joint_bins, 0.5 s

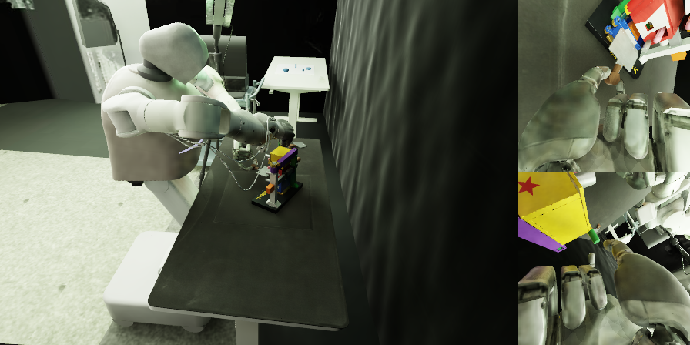R joints 114 -26 -34 97 -53 -20 -16, 476 83 250, -2 62 -78, -99 -10 -5, 29, tips -52 -76 196, -49 -112 195, -28 -79 96, -7 -84 89, 10 -90 78. L joints 48 -63 13 107 132 -38 -2, 357 114 84, 74 -44 -51, -50 -86 1, 22, tips -42 79 193, -41 109 193, -25 77 97, -6 79 93, 13 85 84. Camera 473 -1095 816, -6 84 -53, 100 7 0

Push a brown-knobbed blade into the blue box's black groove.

128 128 128 128 128 128 128 83 128 128 128 128 128 128 128 128 128 128 128 128 128 128 128 130 132 129 124 130 127 131 0 128 128 128 128 128 128 128 128 128 128 128 128 128 128 128
